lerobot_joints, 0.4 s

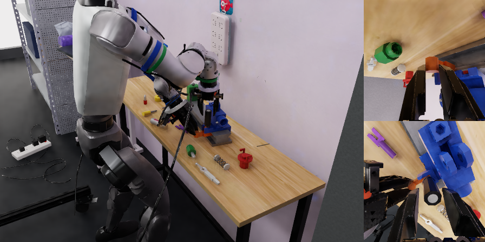R joints -60 -14 53 17 -5 86 53, 287 -30 108, 7 10 -99, 88 -47 2, 31. L joints -64 20 -110 11 89 3 -34, 244 -25 46, 45 -40 -80, 67 75 0, 17. Camera -87 -875 585, 28 83 -48, 95 -32 0
{"right_j1.pos": -59.9, "right_j2.pos": -14.5, "right_j3.pos": 52.8, "right_j4.pos": 16.8, "right_j5.pos": -4.5, "right_j6.pos": 85.8, "right_j7.pos": 53.1, "right_grip.pos": 39, "left_j1.pos": -63.8, "left_j2.pos": 20.3, "left_j3.pos": -109.9, "left_j4.pos": 10.6, "left_j5.pos": 88.9, "left_j6.pos": 2.9, "left_j7.pos": -33.9, "left_grip.pos": 21}

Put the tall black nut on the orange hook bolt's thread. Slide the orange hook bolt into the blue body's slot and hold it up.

{"right_j1.pos": -65.8, "right_j2.pos": -23.1, "right_j3.pos": 67.2, "right_j4.pos": 14.9, "right_j5.pos": -2.7, "right_j6.pos": 62.6, "right_j7.pos": 63.7, "right_grip.pos": 40, "left_j1.pos": -63.8, "left_j2.pos": 20.3, "left_j3.pos": -109.9, "left_j4.pos": 10.6, "left_j5.pos": 88.9, "left_j6.pos": 2.9, "left_j7.pos": -33.9, "left_grip.pos": 0}
